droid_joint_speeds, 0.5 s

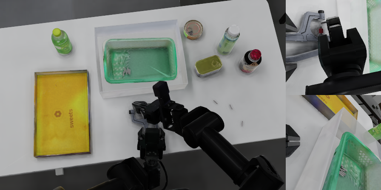R joints -27 -19 50 -68 -50 25 12, 479 24 33, 41 71 -57, 59 -69 -43, 3. L joints -20 17 -76 -84 56 2 58, 381 -25 20, 77 -7 -64, -9 -100 0, 56. Camera 144 24 1368, 27 -2 -96, -7 -100 0

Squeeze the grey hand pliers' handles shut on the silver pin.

[0.05, -0.21, -0.09, -0.50, -0.17, 0.26, -0.28, 1.00, 0.00, 0.03, -0.01, -0.09, 0.02, 0.04, 0.07, 0.34]
